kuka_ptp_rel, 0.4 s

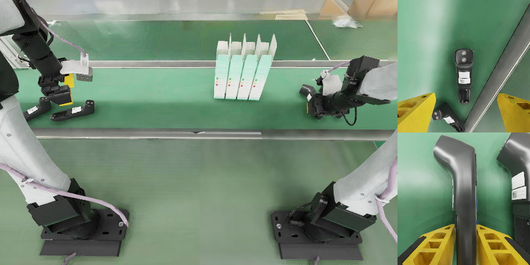R joints -22 104 51 -8 -9 -20, 380 -403 20, 52 -3 -86, -1 -100 3, 22. L joints 20 117 99 -72 1 92, 369 416 104, 0 -1 -100, -95 -31 0, 76. Camera -80 -4 554, 55 2 -83, 1 -100 -1

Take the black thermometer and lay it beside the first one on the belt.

R: PTP_REL {A1 -0.07, A2 0.48, A3 -0.26, A4 0.78, A5 -0.04, A6 -0.04}
R: GRIP(0.0)
L: PTP_REL {A1 0.00, A2 0.02, A3 0.07, A4 -0.10, A5 0.01, A6 0.01}
L: GRIP(76.8)
